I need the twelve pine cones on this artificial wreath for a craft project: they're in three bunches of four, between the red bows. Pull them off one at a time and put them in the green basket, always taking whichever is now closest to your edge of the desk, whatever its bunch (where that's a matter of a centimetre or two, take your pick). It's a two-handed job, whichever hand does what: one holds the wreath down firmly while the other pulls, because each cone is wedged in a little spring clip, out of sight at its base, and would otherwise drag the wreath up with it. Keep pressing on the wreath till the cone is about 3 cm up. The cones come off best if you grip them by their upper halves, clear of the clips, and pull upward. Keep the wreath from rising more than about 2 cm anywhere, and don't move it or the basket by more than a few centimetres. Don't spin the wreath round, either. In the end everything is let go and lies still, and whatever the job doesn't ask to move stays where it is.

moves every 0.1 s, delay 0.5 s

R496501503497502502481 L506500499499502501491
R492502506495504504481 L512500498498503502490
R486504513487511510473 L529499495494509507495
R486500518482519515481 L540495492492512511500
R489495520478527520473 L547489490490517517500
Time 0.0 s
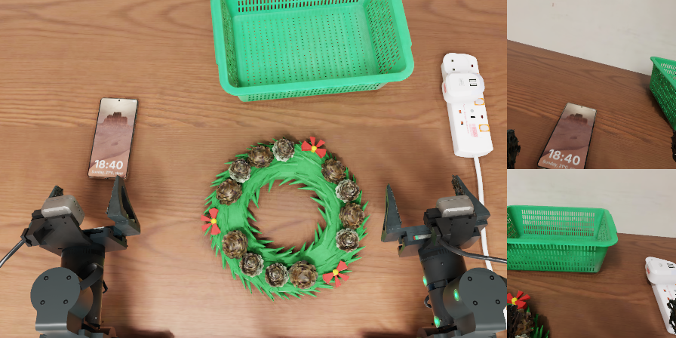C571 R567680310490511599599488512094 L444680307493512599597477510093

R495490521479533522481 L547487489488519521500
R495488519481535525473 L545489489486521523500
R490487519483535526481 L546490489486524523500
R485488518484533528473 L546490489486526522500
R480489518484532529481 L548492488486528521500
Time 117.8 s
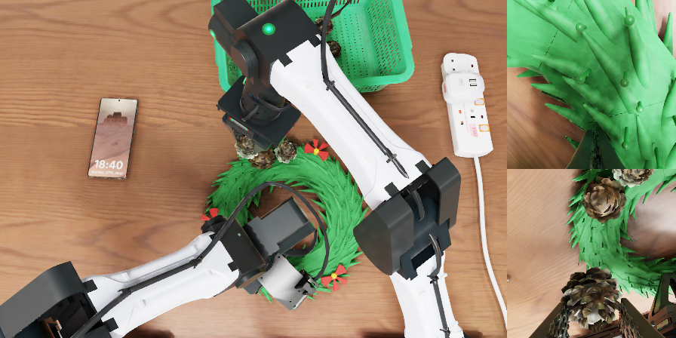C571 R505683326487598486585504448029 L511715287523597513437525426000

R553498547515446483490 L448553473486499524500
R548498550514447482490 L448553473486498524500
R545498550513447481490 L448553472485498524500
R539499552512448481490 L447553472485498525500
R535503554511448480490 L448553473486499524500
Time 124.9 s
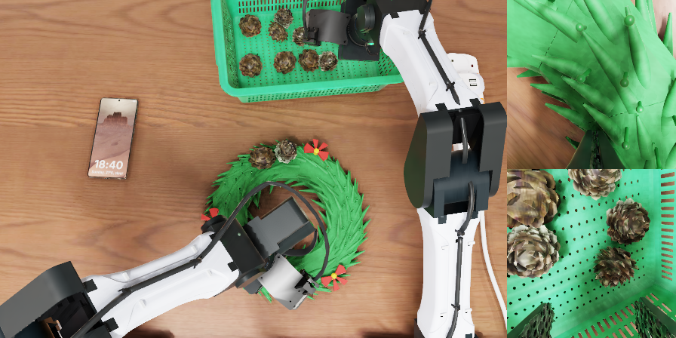C571 R550705389494590542502458591051 L511715287523597513437525426000

R454499434484497495509 L447553472486499525500
R458501438485498495512 L447553473486499525500
R460501441487499495509 L448553473486498524500
R465505449489500495500 L448553473486498524500
R470509455491501496500 L447553473486499525500
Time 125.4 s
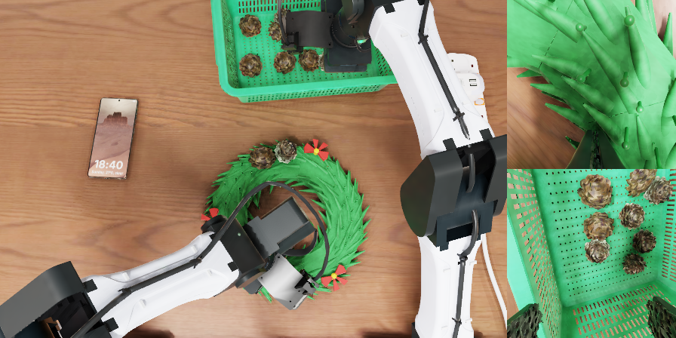C571 R535685367492595529492470595069 L511715287523597513437525426000

R479519465492502496500 L447553473486499525500
R485527471493502496500 L448553473486498524500
R492538480494502497500 L448553473486498524500
R494545487495501498500 L447553472486499525500
R499544491496501499500 L447553473486498525500
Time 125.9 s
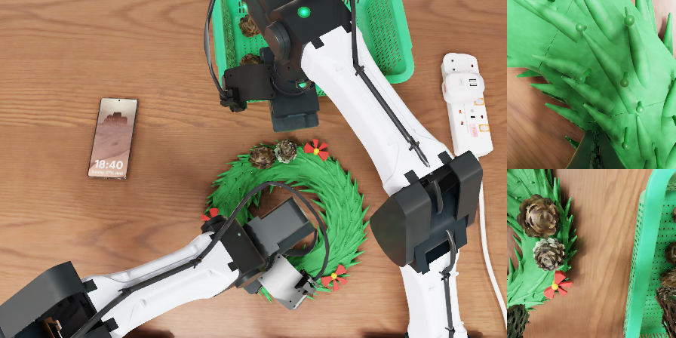C571 R515685341497600509482491598084 L511715287523597513437525426000

R500541493497501499500 L448553473486498524500
R501532494497501499500 L448553473486499524500
R501523494 L447553473486498525500
R500515496 L447553472486498525500
R500511496 L448553473486498524500
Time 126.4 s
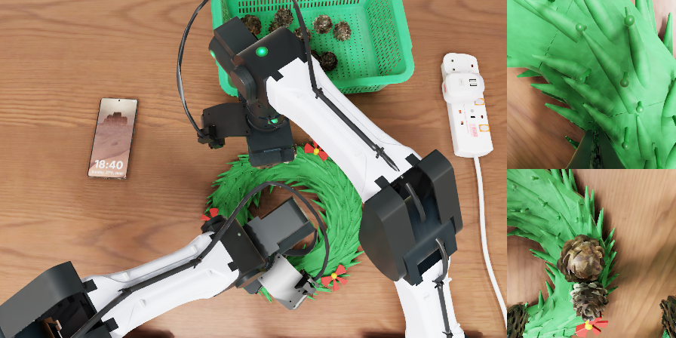C571 R510699332501600502481498598084 L511715287523597513437525426000

R500508497 L447553473486498524500
R500508497 L448553473486499525500
R499508497 L447553472486499525500
R499508497 L448553473486498524500
R499508497 L448553473486498524500
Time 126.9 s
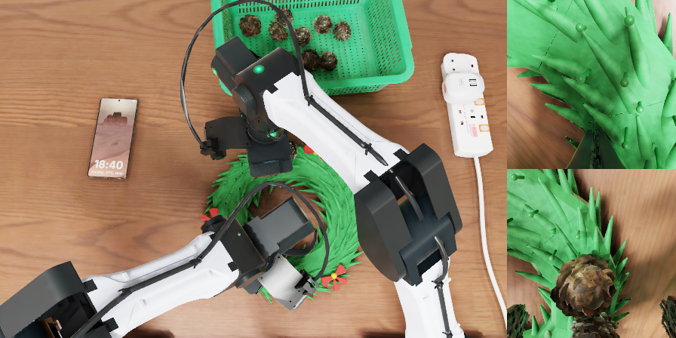C571 R510707331501600501482499598084 L511715287523597513437525426000

R499508497 L447553473486499525500
R500508497 L447553472486499525500
R500508497 L448553473486498524500
R500508497 L448553473486498524500
R500508497 L447553473486499525500
R501508497 L447553472486499525500
R501508498 L448553473486498524500
R501508498 L448553473486498524500
R501508498 L447553473486498525500
R501508498 L447553472486499525500
R501508498 L448553473486498524500
R501508498 L448553473486498524500
R501508498 L447553473486499525500
R501507498 L447553473486498525500
R501507499 L448553473486499524500
R501505499 L448553473486499524500
R501504499 L447553472486498525500
R501504499 L447553472486498525500
R500503499 L448553473486498524500
R500503500 L447553473486498524500
R500503500 L447553473486498525500
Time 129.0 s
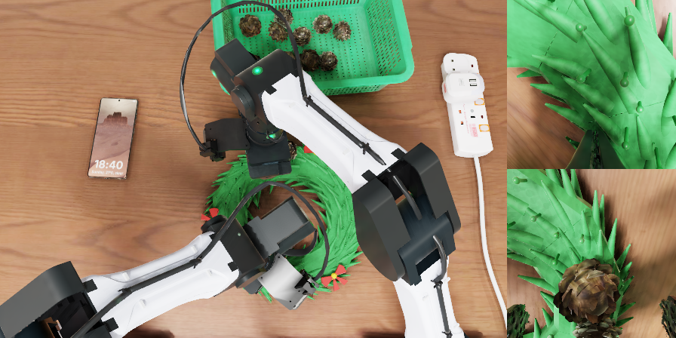C571 R510708330501600500482500598084 L511715287523597513437525426000

R500503500 L447553473486499525500
R500505500500500500486 L448553473486499524500
R500508499499500500486 L448553473486498524500
R500507498499500499460 L447553473486498525500
R500505499499500499460 L447553473486499525500
R500504499499500499460 L448553473486499524500
R500504501500500500463 L448553473486498524500
R500504501500500500464 L447553472486498525500
R500504501500500500464 L447553472486499525500
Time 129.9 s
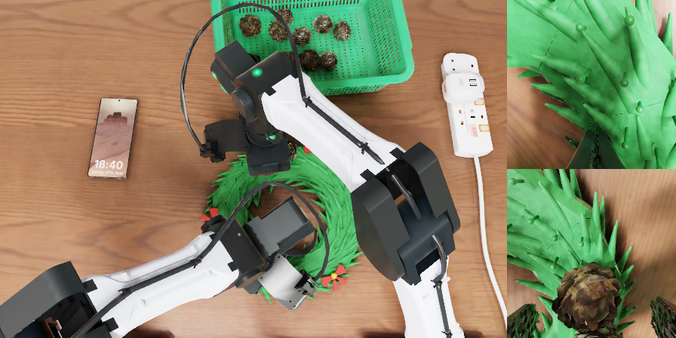C571 R510710330501600500482500598052 L511715287523597513437525426000

R498497503502500501490 L447553473486498524500
R496490506503500502490 L448553473486498524500
R496484506504500503490 L447553472486499525500
R495478507505500503490 L447553473486499525500
R495471507504500503490 L447553473486498524500
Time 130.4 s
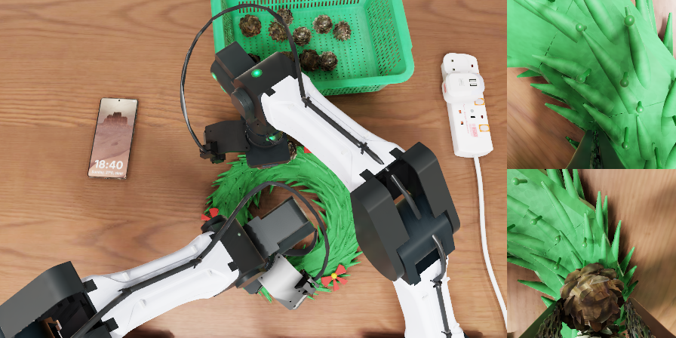C571 R510710330501600499482501598038 L511715287523597513437525426000

R495464508505500503490 L448553473486498524500
R494453509505500504490 L447553472486499525500
R493448509506501504490 L447553472486498525500
R499442516507503505490 L447553473486498525500
R505439523509504506490 L447553473486498524500
R519450542511508507490 L447553473486498524500
R533464558512511507490 L447553472486498525500
R547480570513514506490 L447553472486499525500
R550494573512514504490 L447553473486498525500
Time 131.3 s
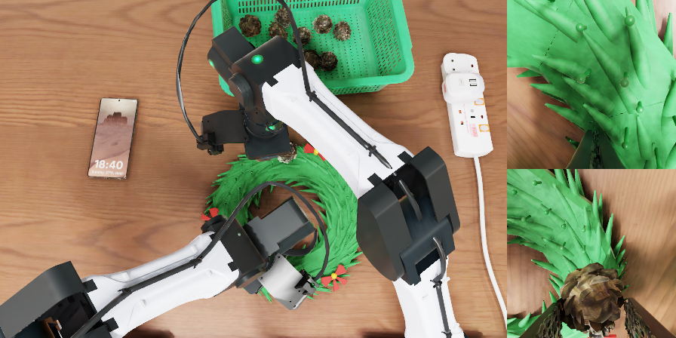C571 R509700331501600500483500598038 L511715287523597513437525426000

R549500573512513504490 L447553473486498524500
R548499574513513505490 L447553473486498524500
R546501572514513505490 L447553472486498525500
R543505569514512505490 L447553472486498525500
R533524558511511505490 L447553473486498525500
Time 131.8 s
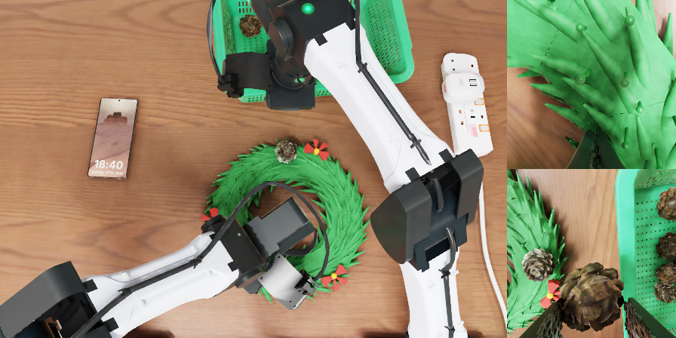C571 R518684349493599515498485599038 L511715287523597513437525426000

R525542549510511505490 L447553473486498525500
R515555532505509503490 L448553473486498524500
R510564516500508502490 L447553473486498524500
R508556510498506501490 L447553472486499525500
R508547507497505500490 L447553472486498525500
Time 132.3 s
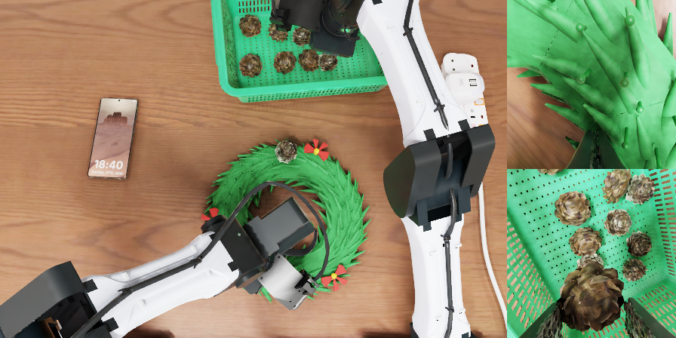C571 R535688379491593534519468593038 L511715287523597513437525426000

R508532506498503500490 L447553473486498525500
R508522505 L447553473486498524500
R508513502 L448553473486498524500
R509512500498502499490 L447553472486498525500
R509511499498502499490 L447553472486498525500
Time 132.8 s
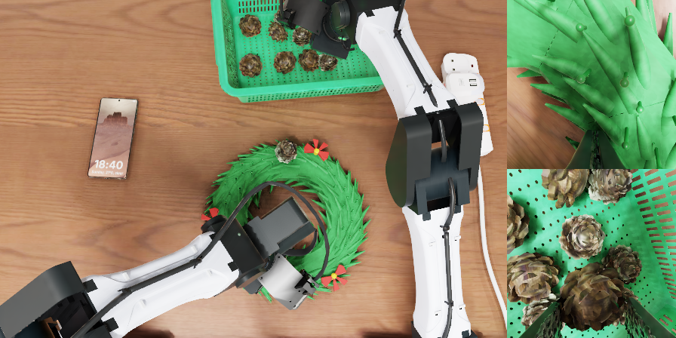C571 R538709392489589544528461588038 L511715287523597513437525426000

R509510500498502499490 L447553473486498525500
R509510500498502499490 L447553473486498525500
R509510500498502499490 L447553473486498524500
R509510500498502499490 L447553473486498525500
R509510500498502499490 L447553472486499525500
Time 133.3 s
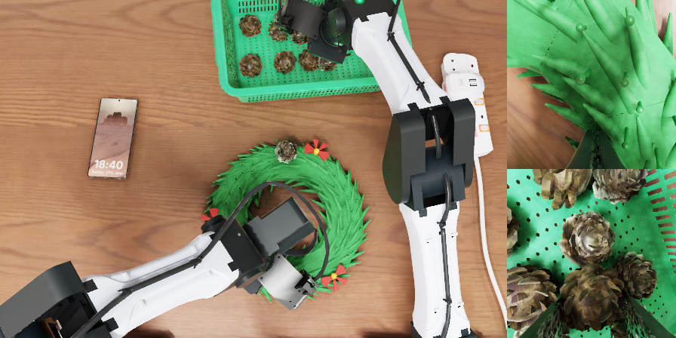C571 R537713393489589544529460587038 L511715287523597513437525426000

R509510500498502499490 L447553473486498525500
R509510500498502499490 L447553473486498524500
R508509500 L447553473486498525500
R507508499 L447553472486498525500
R504506499 L448553473486498524500
R502499500 L447553473486498525500
R502498500 L447553473486498525500
R502498500 L448553473486498524500
R502498500 L447553473486498524500
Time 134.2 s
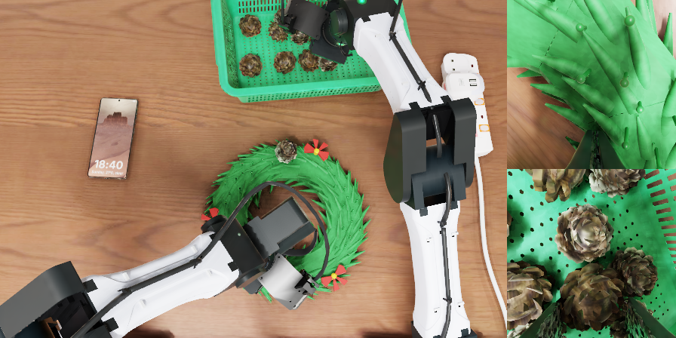C571 R539715393490589543530461587038 L511715287523597513437525426000

R502498500 L447553472486498525500
R502498500 L447553472486498525500
R502498500 L447553473486498525500
R502498500 L447553473486498525500
R502498500 L447553473486498525500
R502498500 L448553473486498524500
R502498500 L448553473486498524500
R502498500 L447553473486498525500
R502498500500501499514 L447553472486499525500
R502498500500501500514 L447553473486498525500
R502498501501501500512 L447553473486498524500
R501497502 L447553473486498525500
R501497502 L447553472486498525500
R501496503 L447553473486498525500
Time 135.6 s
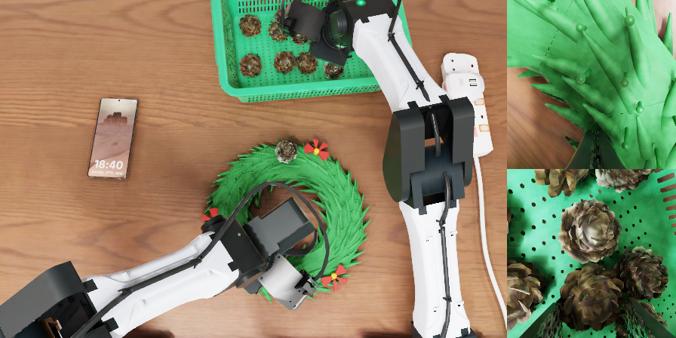C571 R539716393490590543530462587038 L511715287523597513437525426000

R502489501 L447553473486498524500
R502482500 L447553473486498524500
R503463495 L447553472486498525500
R504443491 L447553472486498525500
R501418484500501500500 L447553473486498524500
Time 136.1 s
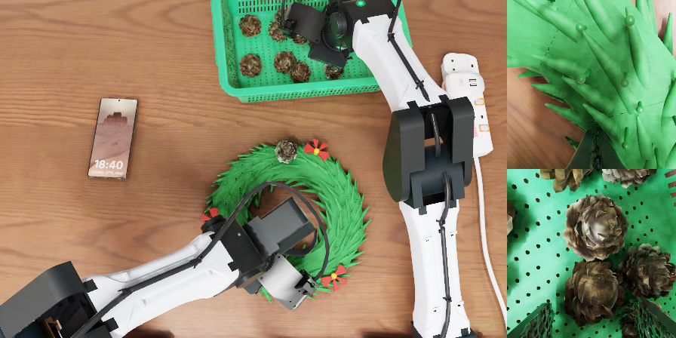C571 R539717392490590542530463588050 L511715287523597513437525426000

R497395484502503500500 L447553473486498524500
R487394478505504501509 L447553473486498525500
R478414466504505501509 L447553472486498525500
R468446445497506500512 L447553473486498525500
R459463433493507500509 L447553473486498525500
R459474427491508499513 L447553473486498524500
R463477429491509499509 L447553473486498525500
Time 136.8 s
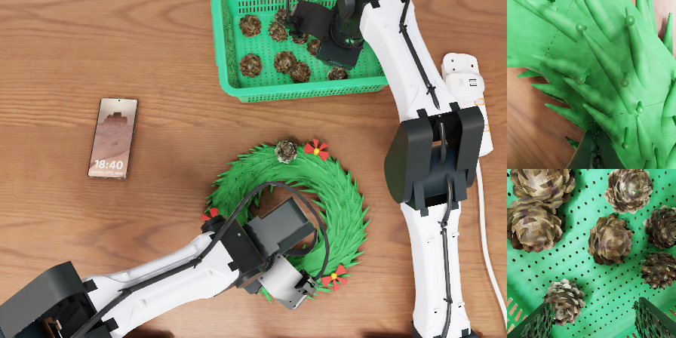C571 R542703381494596527531476592052 L511715287523597513437525426000

R470481439493509500512 L447553472486499525500
R475485447495508501509 L447553473486498524500
R480496458497507501500 L448553473486498524500
R482506464498505501500 L447553472486499525500
R484520475499504502500 L447553472486499525500
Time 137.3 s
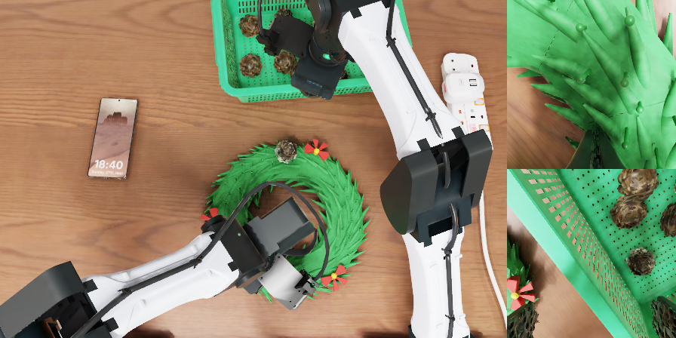C571 R530690356499599512537490592074 L511715287523597513437525426000

R487530482500503503500 L447553473486498525500
R490529489501502504500 L448553473486498524500
R492523492502500504500 L448553473486498524500
R490511496503499504500 L447553473486498525500
R490504496502498504500 L447553472486498525500
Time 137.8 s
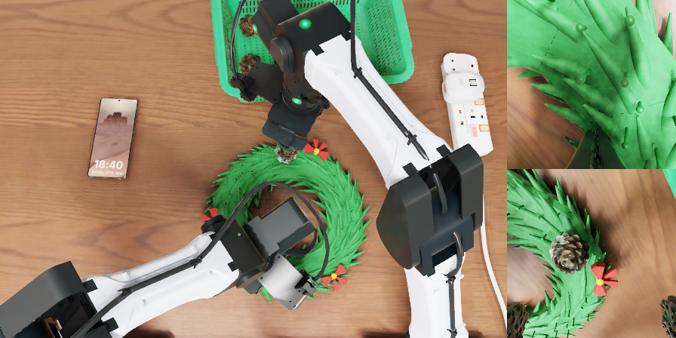C571 R523695336505600499545499589084 L511715287523597513437525426000

R489496498503498504500 L447553473486498525500
R490493498503498504500 L447553473486498524500
R490492498502498504500 L448553473486498524500
R490491498503498504500 L447553472486499525500
R489490499503498504500 L447553473486498525500
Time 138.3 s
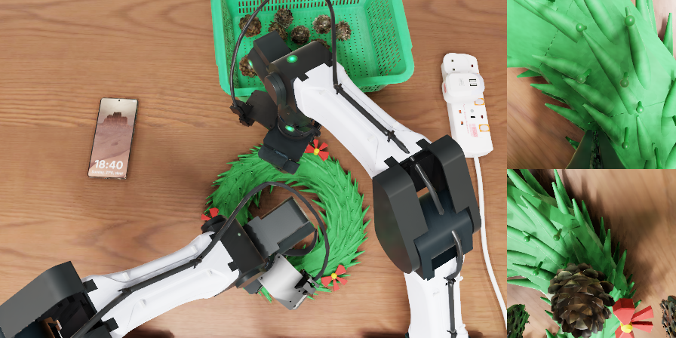C571 R523710333506600497548500588084 L511715287523597513437525426000

R489490499503498504500 L447553473486498524500
R489489499503498504500 L447553473486498524500
R489489499503498504500 L447553472486498525500
R489489499503498504500 L447553472486498525500
R489489499503498504500 L447553473486498525500
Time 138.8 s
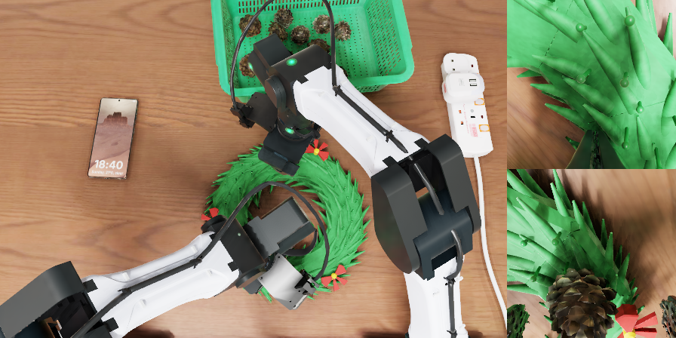C571 R523712332505600497548500588084 L511715287523597513437525426000

R489489499503498504500 L447553473486498525500
R491489499503498504500 L448553473486498524500
R494490500502499503500 L447553473486498524500
R497492501 L447553473486498525500
R498495501 L447553473486499525500
R498495501 L447553473486498525500
R499495501 L448553473486498524500
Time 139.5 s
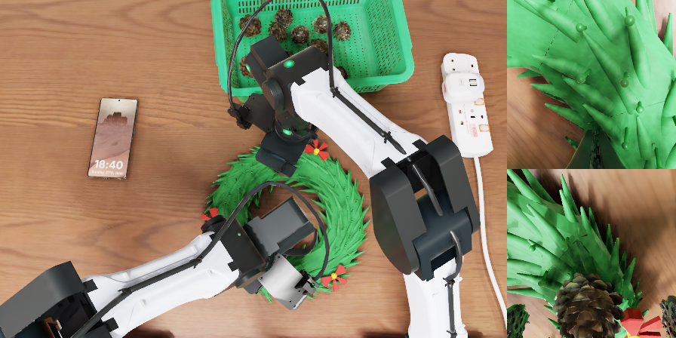C571 R521711332504600497548501588084 L511715287523597513437525426000

R499495501 L447553473486498524500
R499496501 L447553473486498525500
R499496501 L447553472486498525500
R499496501 L447553473486498524500
R499496501 L447553473486498525500
R499496501 L447553472486499525500
R499496501 L447553473486498524500
R499496501 L447553473486498524500
R499496501 L447553472486498525500
R499497501 L447553472486498525500
L447553473486498524500
L447553473486498525500
L447553472486498525500
R499499501501499500460 L447553473486498524500
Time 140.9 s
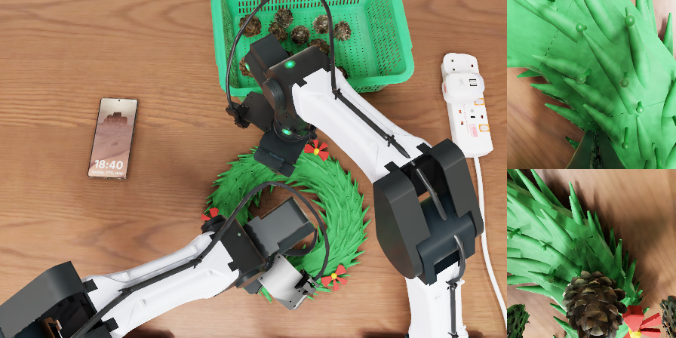C571 R520710332502600498547500588084 L511715287523597513437525426000

R499499501501499500460 L447553473486498525500
R500499501500499500460 L447553472486499525500
R500499501500500500460 L447553473486498525500
R500499501500500500468 L447553473486498525500
R500499502501500500470 L448553473486498524500
R499499502501500500470 L448553473486498524500
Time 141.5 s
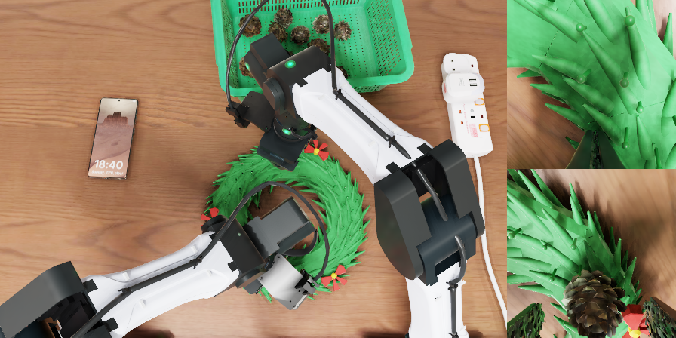C571 R520709332502600499547500588054 L511715287523597513437525426000

R500499501500500500470 L447553472486498525500
R499493503502500501490 L447553472486498525500
R496487507504499503490 L447553473486498525500
R496481507505499503490 L447553473486498525500
R496475507505500503490 L447553473486498524500
R495470508505500503490 L448553473486498524500
R495464509505500503490 L447553472486499525500
R495453509505501504490 L447553473486498525500
R496453508505502503490 L447553473486498525500
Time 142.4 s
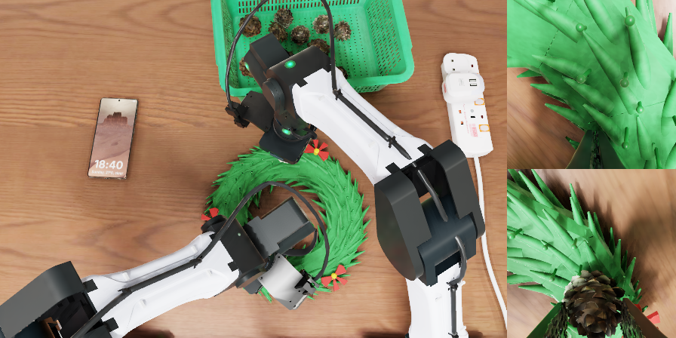C571 R520709332502600499547500588031 L511715287523597513437525426000

R505457517504509504490 L447553473486498525500
R513458528506516505490 L447553473486498525500
R526471549508527509490 L447553473486498525500
R541487565508537510490 L447553473486498525500
R549502572507545512490 L447553473486498525500
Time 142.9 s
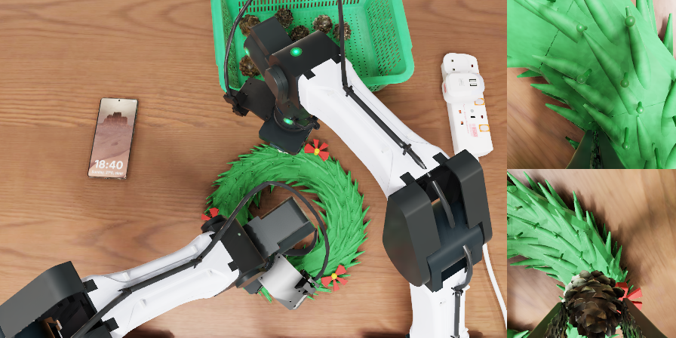C571 R519696333500600502547498588031 L511715287523597513437525426000

R547513574506548513490 L447553473486498525500
R544519570505549514490 L447553473486498525500
R543519569505549515490 L447553473486498525500
R538532564505547514490 L447553473486498525500
R534546560504545514490 L447553473486498525500
